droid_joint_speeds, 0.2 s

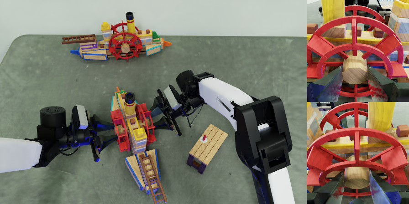R joints 21 138 108 -55 -67 -86, 385 12 66, -32 87 -38, 94 34 -3, 31. L joints -9 104 39 30 56 30, 353 101 72, 32 -89 -32, -94 -34 2, 31. Camera 5 -8 708, 58 0 -81, 1 -100 0

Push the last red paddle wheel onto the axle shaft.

[0.05, -0.05, 0.03, 0.01, 0.18, 0.09, 1.00, 0.07, 0.17, -0.11, 0.51, 0.15, -0.16, 1.00]
